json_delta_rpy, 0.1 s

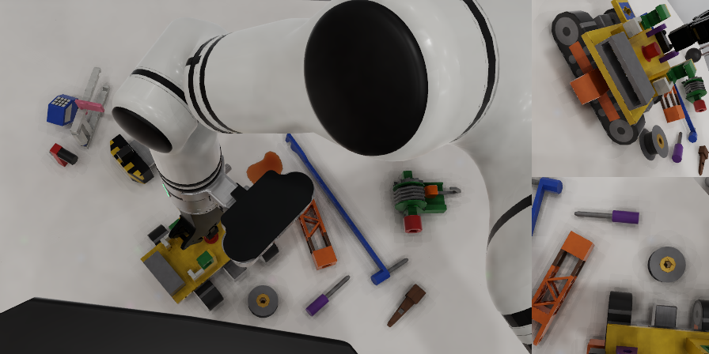R 302 27 88, 0 1 -100, -71 71 1, 0. L 161 31 53, 40 -75 -52, -11 -61 79, 0. Camera 97 -34 756, 38 -2 -93, -4 -100 0

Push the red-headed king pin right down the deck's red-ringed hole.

{"right": {"position": {"x": -0.2, "y": 0.6, "z": -0.1}, "rotation": {"roll": 0.0, "pitch": 0.1, "yaw": 0.0}}}
